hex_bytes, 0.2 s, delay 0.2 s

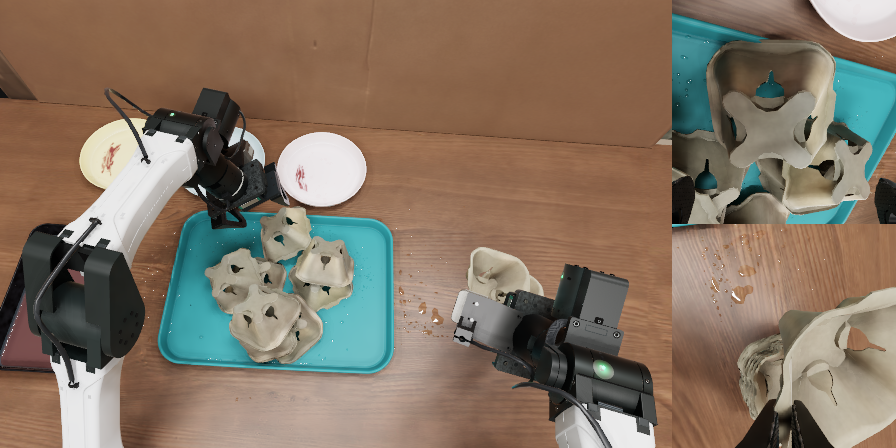R 245 655 205, -6 85 53, 28 -49 82, 8. L -111 725 414, 43 90 2, 87 -43 24, 85. Camera 847, 2 88 47, 100 -2 0

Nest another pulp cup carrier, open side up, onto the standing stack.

7A8805865860785799FFF7F97FA7FC7FE7FB7EE169
